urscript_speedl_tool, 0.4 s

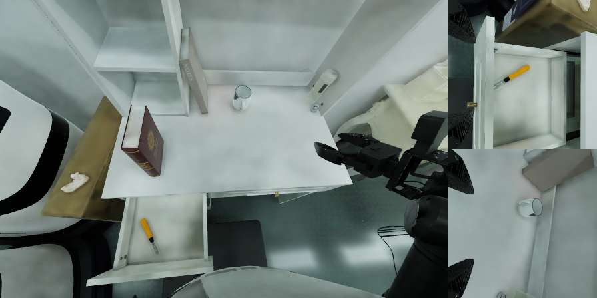R 350 396 250, -30 58 76, 93 1 36, 92. L -249 611 -173, -4 83 56, 100 1 7, 92. Camera 621, 8 89 45, 100 -8 0

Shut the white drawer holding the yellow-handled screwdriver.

speedl(in_tool([0.000, 0.000, 0.000, 0.00, 0.00, 0.00]), a=5) # right
rq_move(0) # right
speedl(in_tool([-0.058, 0.000, 0.111, 0.00, 0.01, 0.00]), a=5) # left
rq_move(1) # left
